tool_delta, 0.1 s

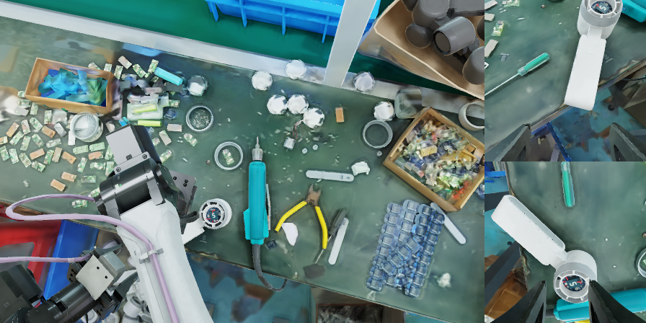R -178 725 55, -5 100 -2, 27 3 96, 29. L -281 762 -41, 54 65 54, 71 0 -70, 55. Camera 850, -9 98 19, 100 9 0

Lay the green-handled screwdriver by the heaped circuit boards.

R491499488497503500501 L500500500500500500501
